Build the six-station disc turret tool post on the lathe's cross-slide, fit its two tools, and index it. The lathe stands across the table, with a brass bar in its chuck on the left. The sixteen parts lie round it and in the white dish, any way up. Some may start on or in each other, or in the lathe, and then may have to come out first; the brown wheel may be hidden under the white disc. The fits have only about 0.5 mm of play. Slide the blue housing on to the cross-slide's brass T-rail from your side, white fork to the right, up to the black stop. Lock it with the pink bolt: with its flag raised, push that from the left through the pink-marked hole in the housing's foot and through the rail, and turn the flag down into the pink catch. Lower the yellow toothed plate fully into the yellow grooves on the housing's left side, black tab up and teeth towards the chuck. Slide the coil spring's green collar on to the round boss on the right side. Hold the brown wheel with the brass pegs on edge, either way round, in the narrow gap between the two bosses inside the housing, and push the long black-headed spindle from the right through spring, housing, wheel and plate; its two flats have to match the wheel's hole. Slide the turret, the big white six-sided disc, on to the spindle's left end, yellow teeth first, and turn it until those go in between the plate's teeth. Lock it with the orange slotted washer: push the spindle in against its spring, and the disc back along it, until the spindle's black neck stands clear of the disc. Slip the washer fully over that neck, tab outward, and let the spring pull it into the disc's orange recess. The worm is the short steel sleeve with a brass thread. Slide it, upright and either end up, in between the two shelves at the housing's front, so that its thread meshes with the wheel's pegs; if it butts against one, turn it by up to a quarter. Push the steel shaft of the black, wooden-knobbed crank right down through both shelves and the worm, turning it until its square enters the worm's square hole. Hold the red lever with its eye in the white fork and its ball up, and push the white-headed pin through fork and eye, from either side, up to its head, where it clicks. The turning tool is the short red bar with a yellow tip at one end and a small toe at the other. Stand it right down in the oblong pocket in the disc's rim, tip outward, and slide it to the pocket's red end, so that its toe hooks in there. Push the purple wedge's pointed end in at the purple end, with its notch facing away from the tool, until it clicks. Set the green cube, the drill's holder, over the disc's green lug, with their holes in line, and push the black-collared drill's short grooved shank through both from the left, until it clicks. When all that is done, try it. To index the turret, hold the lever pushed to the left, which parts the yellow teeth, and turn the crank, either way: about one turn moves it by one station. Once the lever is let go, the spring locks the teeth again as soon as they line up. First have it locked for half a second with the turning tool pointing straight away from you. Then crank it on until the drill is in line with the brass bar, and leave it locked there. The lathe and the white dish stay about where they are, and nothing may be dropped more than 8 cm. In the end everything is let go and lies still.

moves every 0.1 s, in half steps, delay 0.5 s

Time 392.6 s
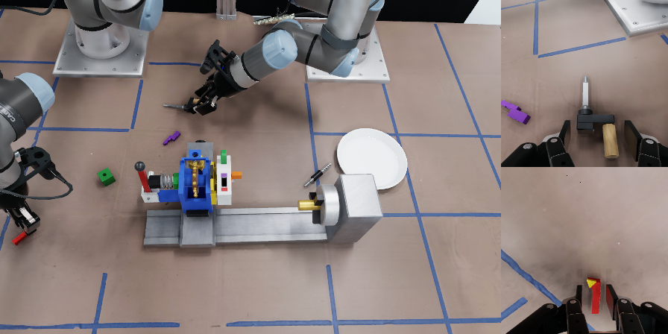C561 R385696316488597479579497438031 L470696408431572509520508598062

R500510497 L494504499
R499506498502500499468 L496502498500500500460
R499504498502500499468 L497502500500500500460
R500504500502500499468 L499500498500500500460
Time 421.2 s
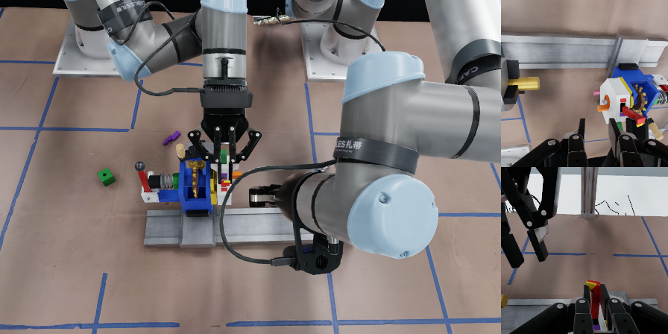C561 R495647323502566425400499496016 L514643316473584548404478483029

R500504503495496504490
R500506503
R500504503
R500506503
R500506503
R501506504
R500506503
R501506504
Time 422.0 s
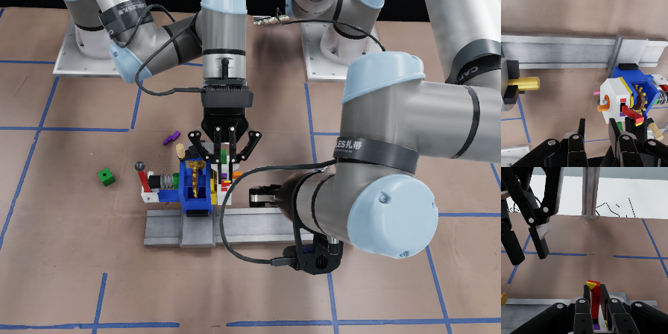C561 R495648323503565424400498495016 L514643316473584548404478483029

R498506504
R499506506
R500504503
R500506503
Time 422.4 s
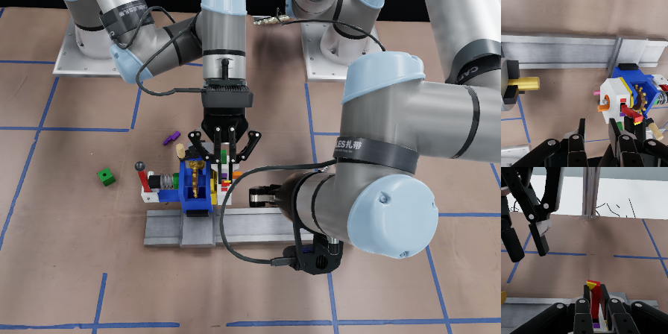C561 R495649323503564424400498495016 L514643316473584548404478483029

R501506504
R501506504
R501506504
R500506503
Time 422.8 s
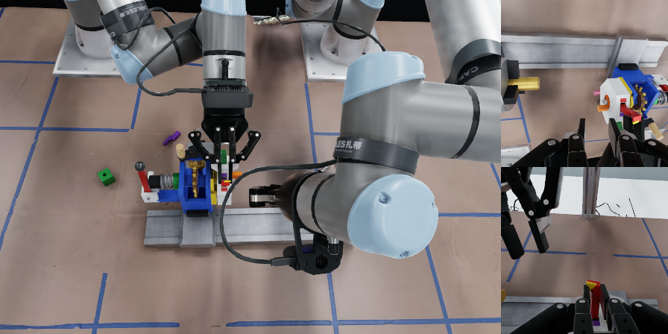C561 R495649324503564424400497495016 L514643316473584548404478483029

R500504503
hold
hold
hold
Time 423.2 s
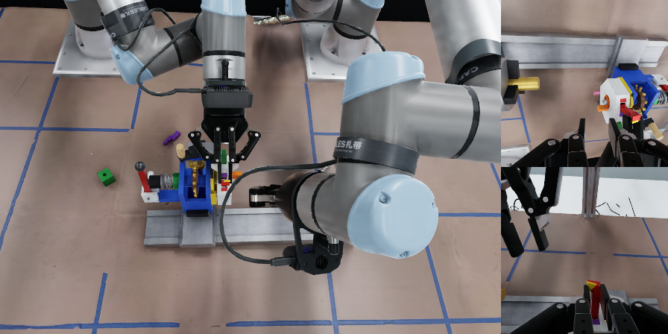C561 R495650324503564423400498495016 L514643316473584548404478483029

R500504503
R501508504
R500510507
R500512507
R500512507
R500512507
R500514507
R499512506
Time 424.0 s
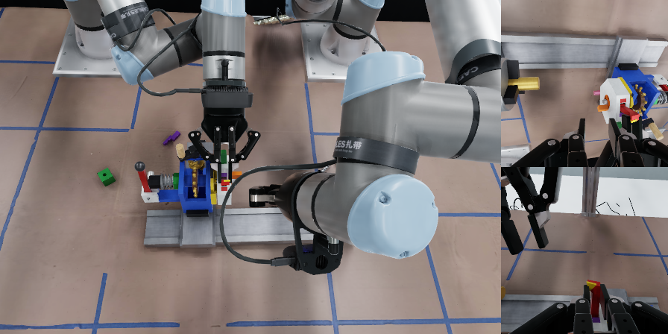C561 R495650325503564423400498495016 L514643316473584547404478483029

R499512506
R499512506501498502490
R499512506
R499512506
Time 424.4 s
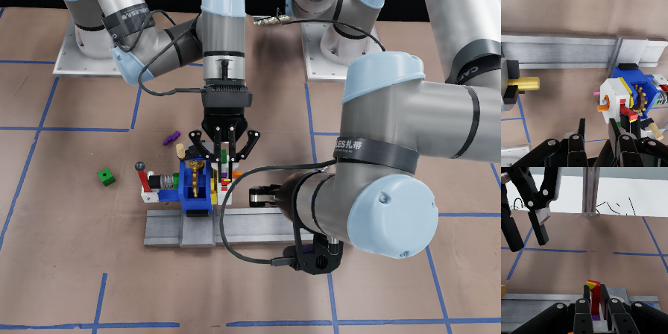C561 R495651325503564423400498495016 L514643316473584547404478483029

R499512506
R501510504
R501510504
R500510503
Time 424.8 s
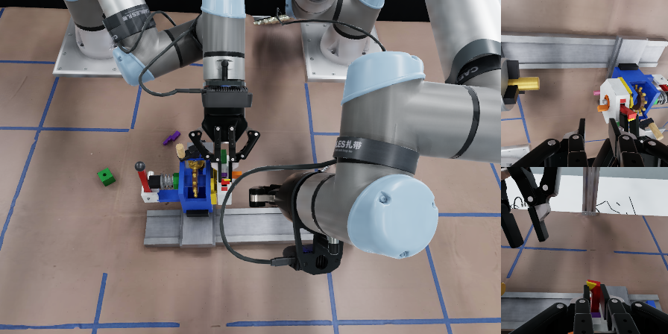C561 R495652326503564423400498494016 L514643316473584547404478483029

R500510503
R500510503
R500508503
R500508503
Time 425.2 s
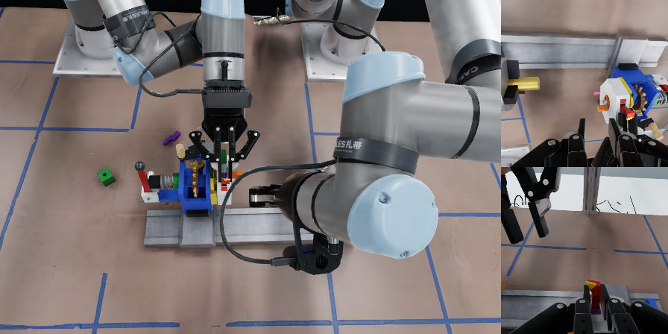C561 R495653326503564423400497494016 L514643316473584547404478483029

R501506502
R500504500
hold
hold
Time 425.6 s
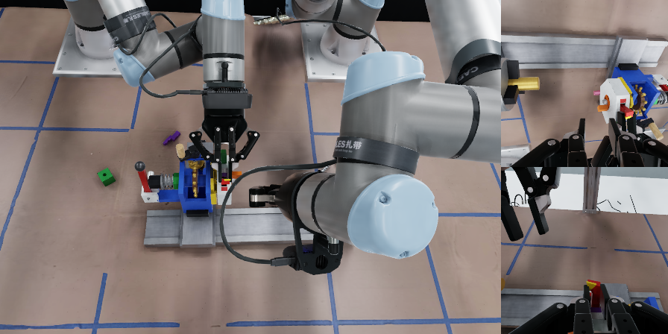C561 R495654327503564423400497494016 L514643316473584547404478483029

R500500497
R499500496503500500490
R501502494500500500490
R500502493
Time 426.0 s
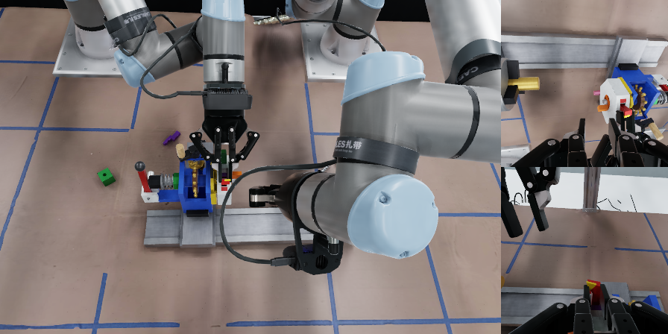C561 R495654327503564424400497494016 L514643316473584547404478483029

R500502493497500500490
R500502493494500499490
R500504493493500500490
R501502494494500499490
R499502496
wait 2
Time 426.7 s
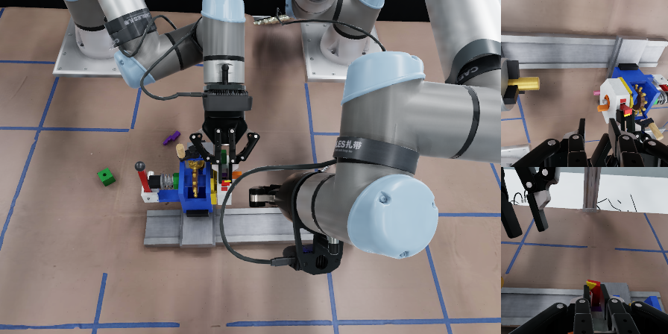C561 R495655326503564423400497494016 L514643316473584547404478483029

hold
hold
hold
R499500498500500500514 L500494507493506513500
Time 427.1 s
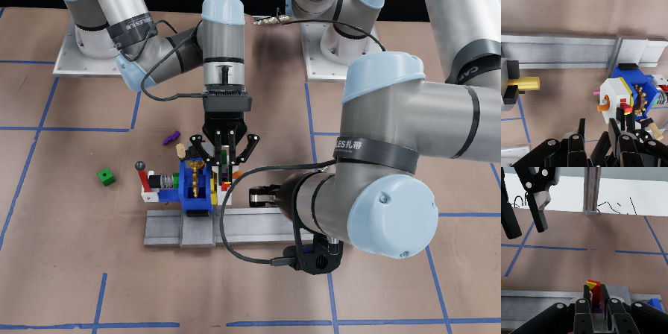C561 R495655326503562422400497494016 L514643316473584547404478483029

R499500498500500500512 L504490515484512525500
R500500500500500500512 L504486522475518537500
R500500500500500500512 L508482527469520544500
R499492508500500500512 L508484527469520542500
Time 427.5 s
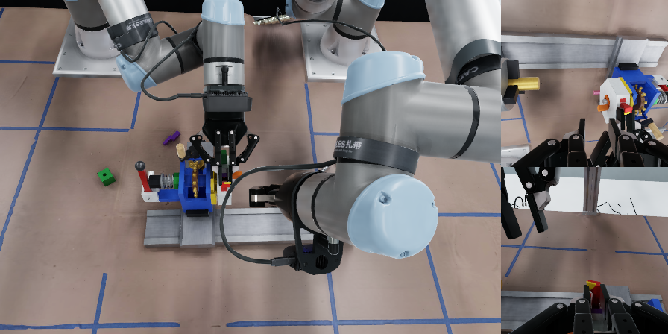C561 R495655325503562422400497494016 L514643316473584547404478483029

R499484518 L507486525472518539500
R498476527 L504488522476516534500
R499468531 L503490520479514529500
R497466532498498501516 L502490519480512526500
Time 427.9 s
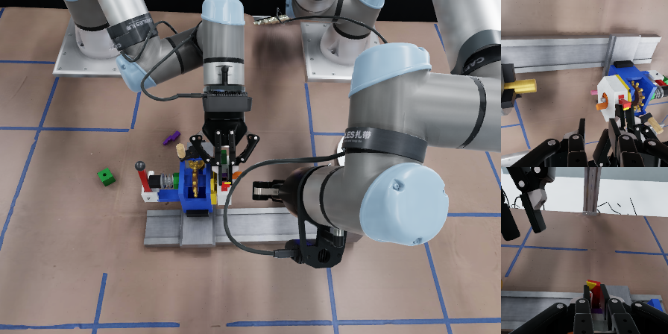C561 R495655326503562422400497494029 L514642317466584543406467490029

R496464534498498501516 L502490519480512526500
R493462533498496501516 L500490520480512526500
R492464532500494500516 L500492520481512525500
R485462527499490498510 L499492521481512525500
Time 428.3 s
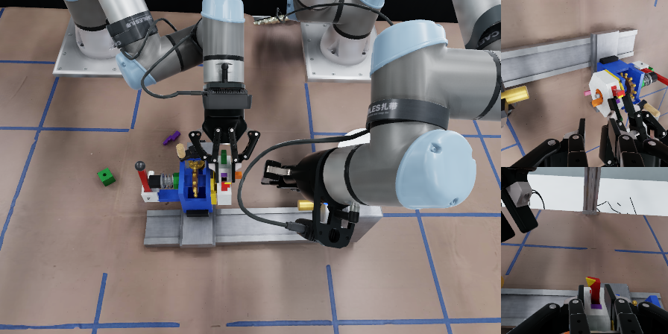C561 R495654328503563422400497494027 L515640320456582537412452502029

R480464520499484498500 L497494522478512524500
R473462514499480498500 L495494524478510524500
R470464510499478498500 L494494522478510524500
R468462507499474498500 L493496523478510524500
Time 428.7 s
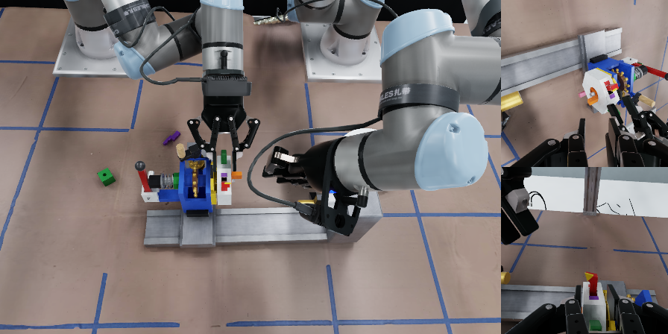C561 R494650332504562422400497493043 L515639323449580532418444511029

R466464506499474498500 L490496526478510524500
R466462506499472498500 L488498527477508523500
R466464506499472498500 L488498527477508523500
R465464504499472498500 L485500529477506523500
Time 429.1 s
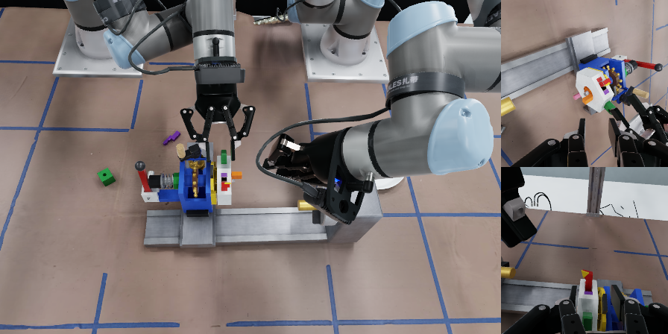C561 R491647334509563423401497486043 L515638325443577528425437520029

R465464504499472498500 L482502532476506521500
R464464505499472498500 L478504534474506522500
R465466504499472498500 L477504533476506521500
R464468505499472498500 L476506534475504520500
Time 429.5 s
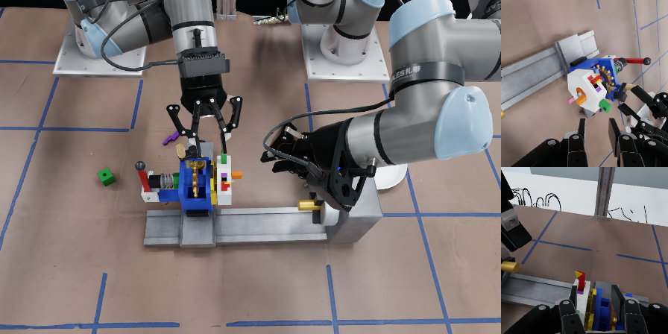C561 R487643335518563424403498475043 L513638328436573524432432528029

R462470504499470498500 L473506534476504518500
R461472505499468498500 L471508535477502515500
R461472505499470498500 L471508535477502515500
R461476505499468498500 L470510533478500514500
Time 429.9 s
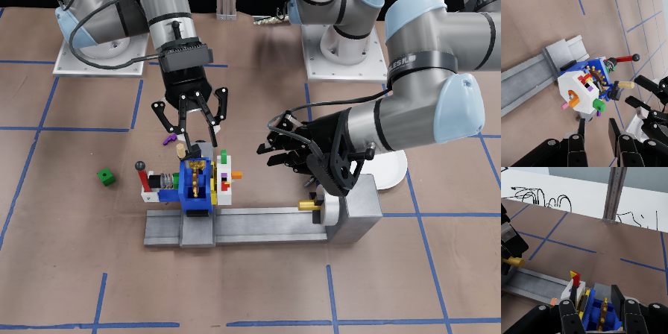C561 R483639335527562427407498464043 L511638332430570518439430537029

R459478506499468498500 L468510534480498513500
R456482506499466498500 L467512533480498510500
R459484506499468498500 L467512533482498509500
R458486505499468498500 L467512533483496508500
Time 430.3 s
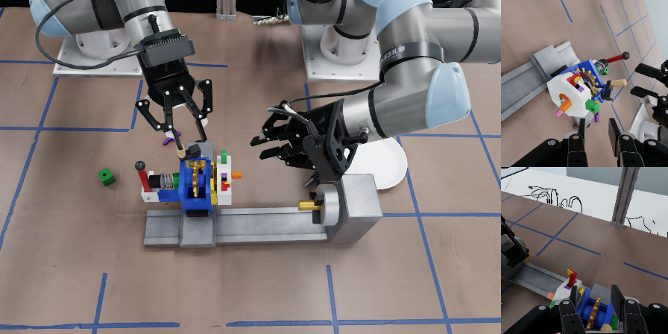C561 R479636336537562431412499452043 L508639336426566513445430545029

R456490506499466498500 L467512533483496508500
R456492506499466498500 L467514533483496508500
R458494507499466498500 L468514530485496507500
R458498507499466498500 L467516533484496505500
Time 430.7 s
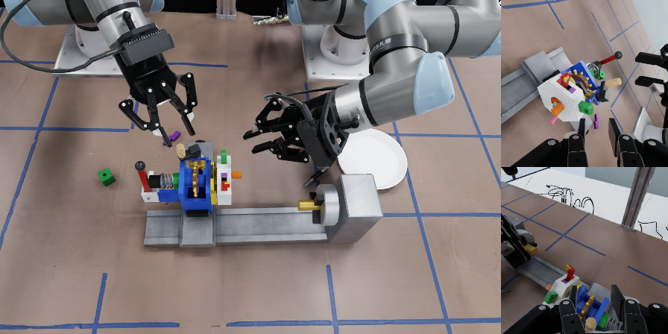C561 R474634336546562437420499441043 L504641340423563507448431551029

R456500506498466497500 L467516533484496505500
R456502506498466497500 L467518533485496504500
R458502505498468497500 L469516532485496504500
R458504505499468498500 L469518532484496502500
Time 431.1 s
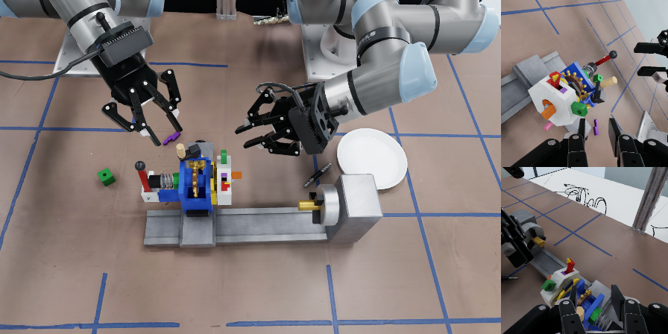C561 R469634337555562444429500430043 L501642344421561501449433555029

R458506505499468498500 L469518532486496501500
R457510503499468498500 L469520532486494501500
R458510505499468498500 L470520530486494501500
R458512505499468498500 L472522532487494500500
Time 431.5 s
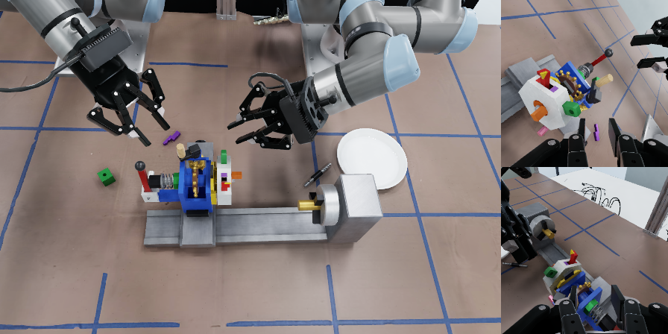C561 R464635338563562452440500420043 L497644348420559495450436558029

R458516505499468498500 L472524532487496500500
R458518505499468498500 L473524534486496498500
R460518503499470498500 L473524531488496497500
R460520503499470498500 L474526532488494497500
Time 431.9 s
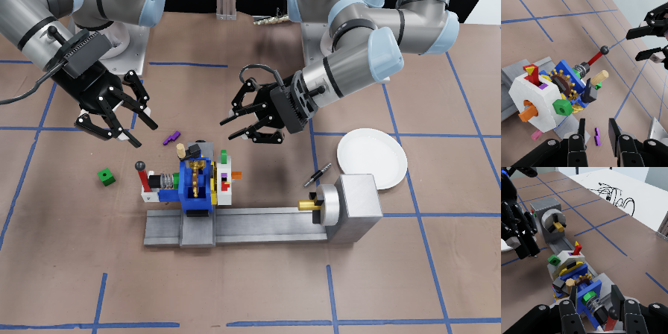C561 R459636339569561461451501413043 L493647351419558490449440561029

R460522503499470498500 L476528531489494496500
R461522505499470498500 L476528531489494496500
R462522504499472498500 L476528531489494496500
R462524504499472498500 L476530531489494496500
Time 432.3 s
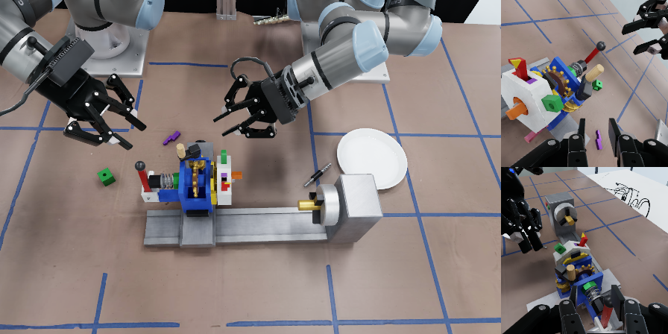C561 R454639339574561471463501407043 L490649355420558485447443563029

R462526504499472498500 L476530531490494493500
R462528504499472498500 L476532531490494493500
R465528504499474498500 L478530530490494493500
R465530504499474498500 L479532529491494492500
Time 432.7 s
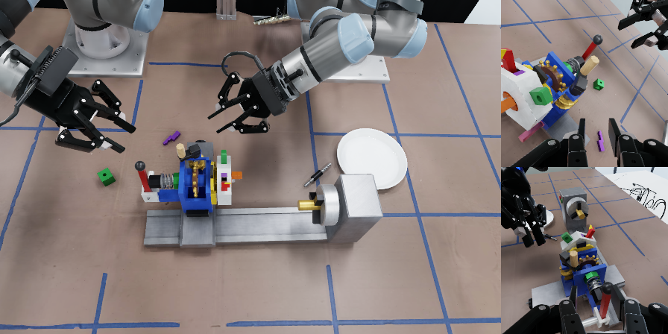C561 R449642340577560481475501403043 L487652358421559480445448565029

R465530504499474498500 L479532529491494492500
R465532504499474498500 L479534529491494492500
R467532503500476500500 L479534529491494492500
R467532503500476500500 L480534530491494489500
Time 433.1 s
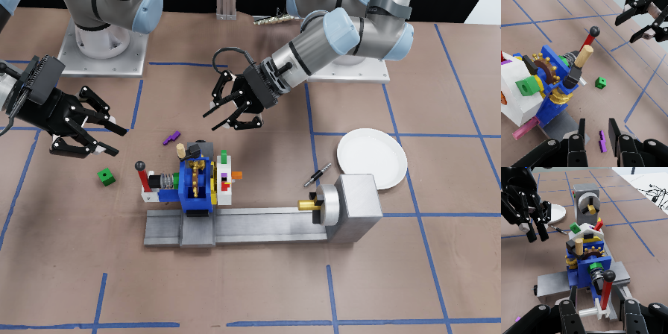C561 R445645341580560490486501401043 L484656362424560475442452566029

R468534502500476500500 L480534530491494489500
R470534503500476500500 L480536530491494489500
R470534503499478498500 L482534529491494489500
R470536503499478498500 L482534529491492489500
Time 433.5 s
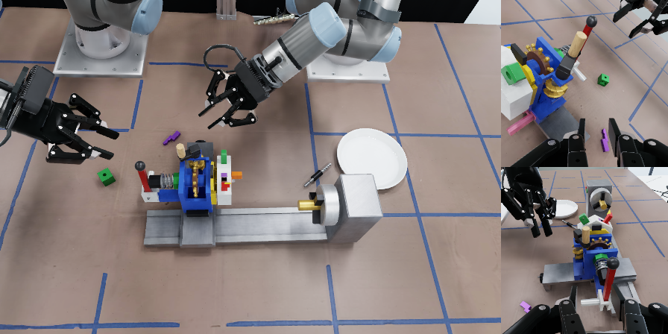C561 R441649341581559498497501400043 L482659365426561471438457566029

R470536503499480498500 L482536529491492489500
R470538503499480498500 L482536529493492488500
R471536502500480500500 L484534528493492488500
R474538502500480500500 L484536528493494488500
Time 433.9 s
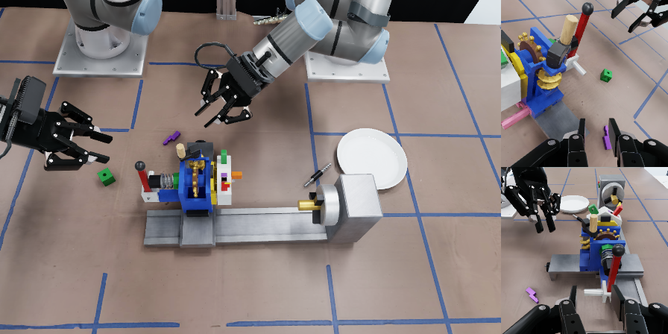C561 R437653342581559506507501400043 L479663369430563467435462566029

R474538502500480500500 L482536529493494488500
R474540502500480500500 L482536529491494489500
R474538502500482500500 L482534529491494489500
R474538502500482500500 L482536529491492489500
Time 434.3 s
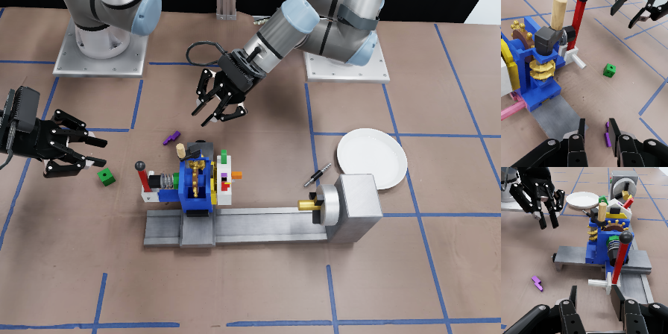C561 R434658342580558513515501401043 L477667372434565462431468565029

R476540501499482498500 L482536529493492488500
R476540501497482500500 L482536529493492488500
R476540501497484500500 L482534529494494489500
R476540501498484501500 L482534529491494489500
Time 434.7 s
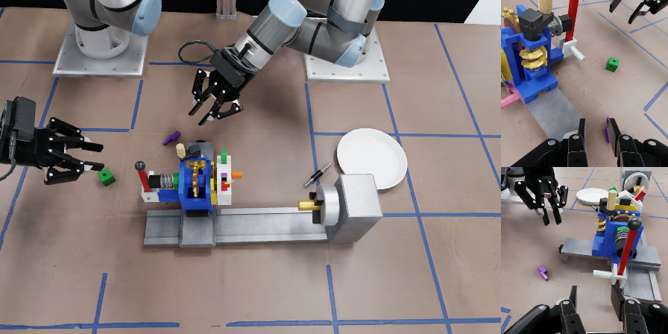C561 R431663343579558520524501403043 L475671375439567459428474564029

R476540501500484500500 L481534527491494489500
R476542501500482500500 L481534527491492489500
R476540501500482500500 L482534526491492489500
R476540501500482500500 L482534526491492489500
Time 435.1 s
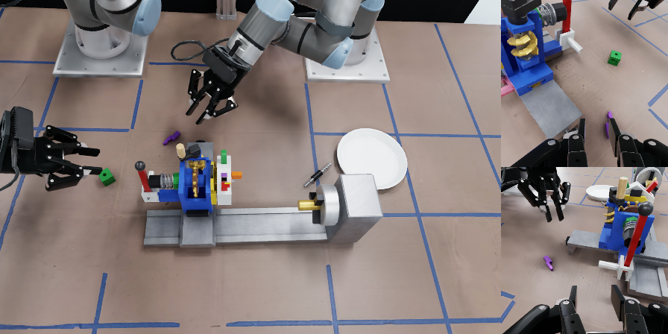C561 R428668343578558525531501405043 L473675379443569455425479563029

R476540501500482500500 L482534529491492489500
R476540501500482500500 L482534529493494488500
R477540503499484498500 L482534529493494488500
R483530501499488498500 L486526521495496491500
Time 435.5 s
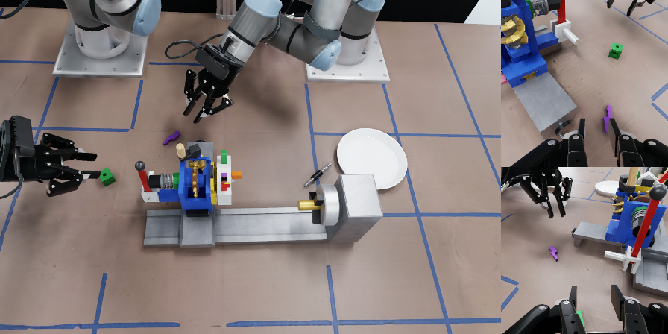C561 R425673343576558530537501407043 L471679382448570451422485561029

R483528501499488498500 L487524520494496492500
R484526499500488500500 L488522517495496494500
R483526501500488500500 L488522517495496494500
R484526499500488500500 L488522517495496494500
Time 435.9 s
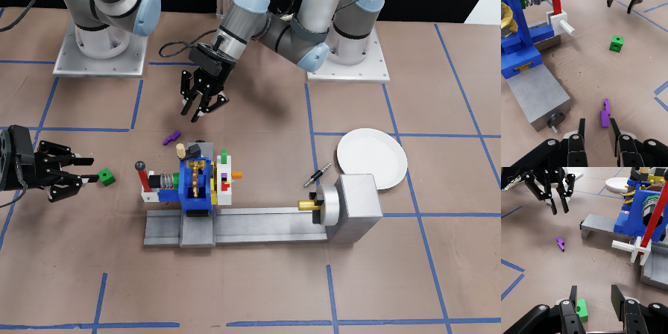C561 R422678344573558536544501410043 L469683386453570447420491559029

R486524501500490500500 L488522517495496494500
R487522500498490501500 L489520516495496494500
R488518501498492501500 L491516515495496494500
R490516500498492501500 L493512510496496495500
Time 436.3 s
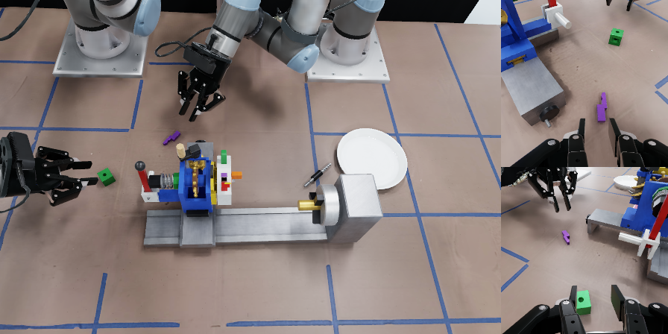C561 R421681344572557540548500412043 L467686388456571444419495558029

R490516500498492501500 L495508506
R492514499500494500500 L497506502
R492514499500494500500 L498504501
R492512499
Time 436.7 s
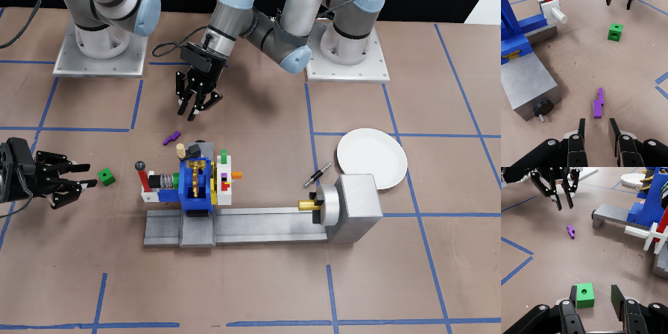C561 R419684344570557543552500414043 L466688390459571442417498556029

R492512499500494500500
R492510499
R493508498
R494508499500496500500
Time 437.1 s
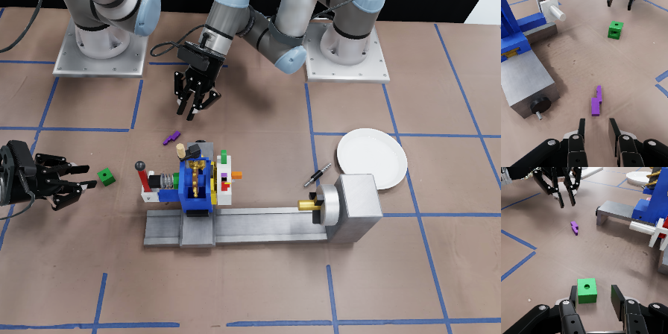C561 R418686344569557544554500416043 L466689391461570441417500555029

R494506499
R494506499499496498500
R494506499
R496506498498496501500
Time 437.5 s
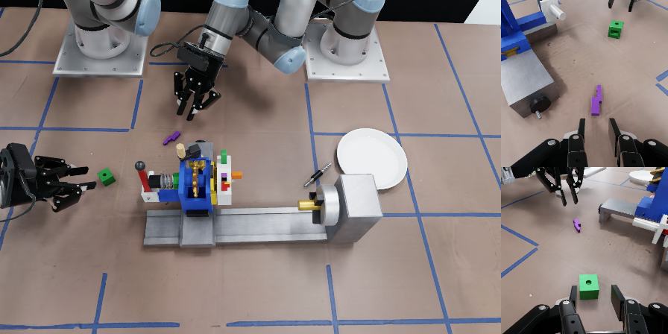C561 R417688344568557546556500417043 L466690391461571441417500555029

R496506498
R494508499498496501500
R496508498
R494508499
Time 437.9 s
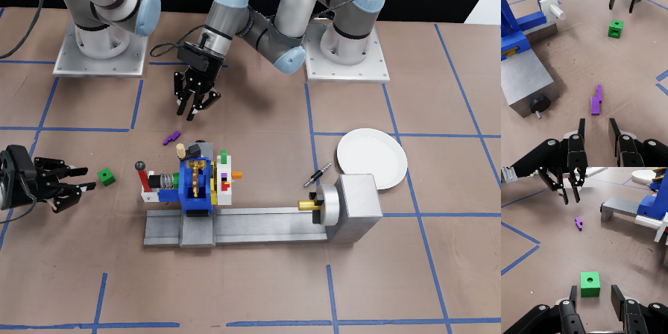C561 R417688345568557547557500418043 L466690391461571441417500555029

R496506498500496500500
R496504498
R496502498
hold
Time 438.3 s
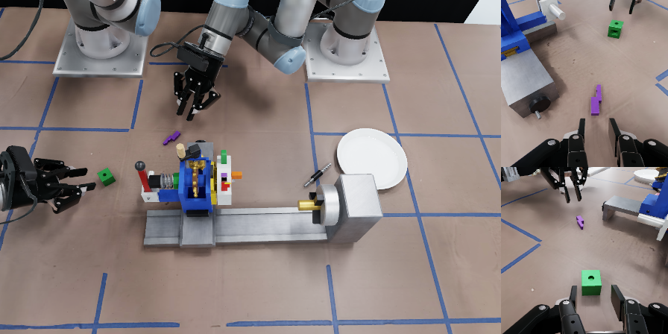C561 R416689345567557548558500418043 L465690391461571441417500555029

hold
hold
hold
hold
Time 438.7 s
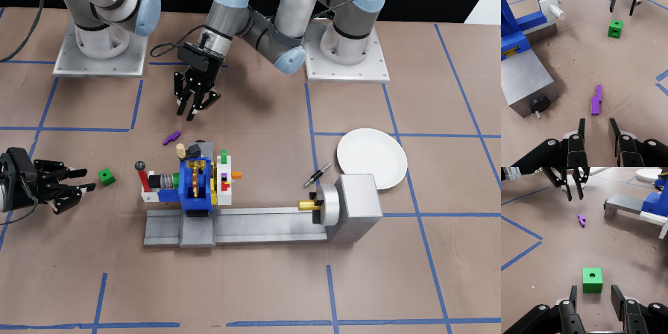C561 R416690345566557548559500419043 L466690391461571441417500555029

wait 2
R506506505 L496506495
R512510509 L493512490
R517514512 L490518487
R520516513 L489522483
R520516513 L489522483
R517512512 L489518486
R516512511 L490518487
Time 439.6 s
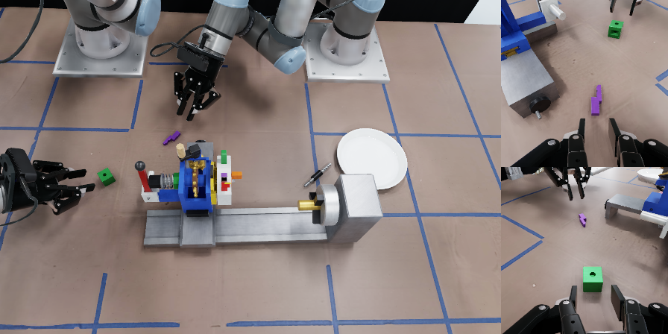C561 R416690345566557549560500420043 L465690391461570441417500555029

R515510509 L490516487
R513508507 L491516489
R512508509 L491514489
R510506507 L493514490
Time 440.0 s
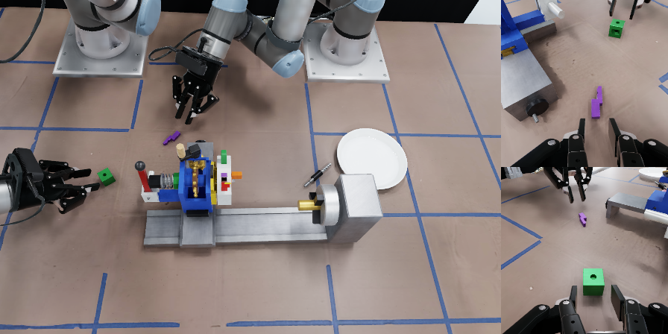C561 R418692346566557549559500420043 L464692389461570441417500555029

R510506507 L493514490
R510506507 L494512492
R509504505 L495512491
R509504505 L497510492
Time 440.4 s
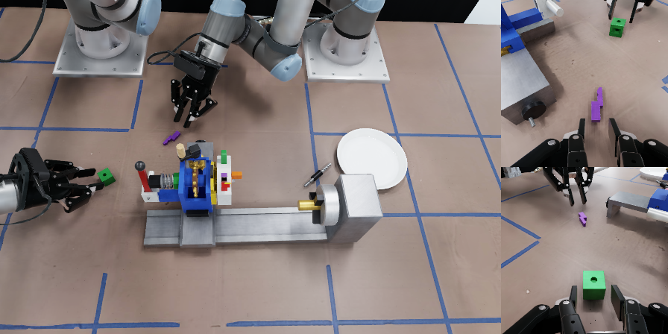C561 R419694347566557549559500420043 L463693387461570441417500555029

R508504504 L495510494
R506504505 L495508494
R505502504 L495508494
R505502504 L496508495
